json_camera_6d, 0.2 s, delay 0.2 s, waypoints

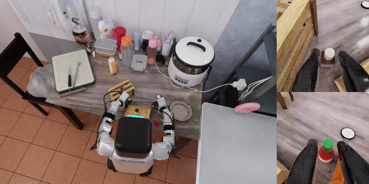R 135 79 1274, -36 -47 81, 92 -32 22, 28. L -71 59 1279, 53 -22 82, 75 58 -33, 29. Camera 1191, 2 -51 -86
{"right": {"position": [0.135, 0.079, 1.274], "rotation": [-0.159, -0.822, -0.546, 0.921, -0.323, 0.218], "gripper": 0.028}, "left": {"position": [-0.071, 0.059, 1.279], "rotation": [0.399, -0.786, -0.471, 0.746, 0.578, -0.332], "gripper": 0.029}}

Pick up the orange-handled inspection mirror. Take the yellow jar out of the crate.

{"right": {"position": [0.141, 0.069, 1.229], "rotation": [-0.167, -0.822, -0.545, 0.917, -0.333, 0.220], "gripper": 0.030}, "left": {"position": [-0.078, 0.046, 1.234], "rotation": [0.418, -0.779, -0.468, 0.731, 0.594, -0.336], "gripper": 0.030}}
